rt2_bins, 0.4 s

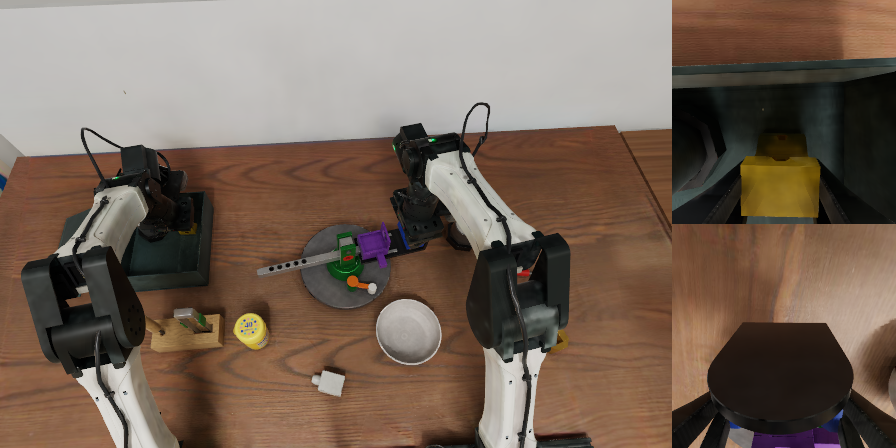R 419 -174 106, -1 0 -100, -98 -19 1, 60. L 509 320 50, 32 -1 -95, -3 -100 0, 36. Camera 55 -3 819, 48 -3 -88, -6 -100 -1

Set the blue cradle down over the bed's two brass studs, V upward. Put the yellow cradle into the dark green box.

0 128 129 128 128 128 128 121 128 128 128 128 128 128 187
